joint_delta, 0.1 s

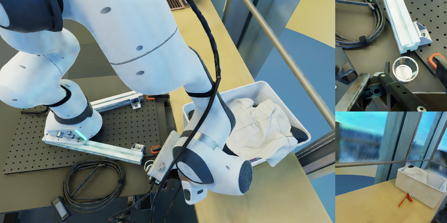R joints -23 22 -11 -128 2 108 -5, 277 -200 119, -58 36 -73, 53 85 -1, 68. Camera 304 -404 788, 4 52 -85, 100 -8 0

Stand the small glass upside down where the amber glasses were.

R487525498508517540496499
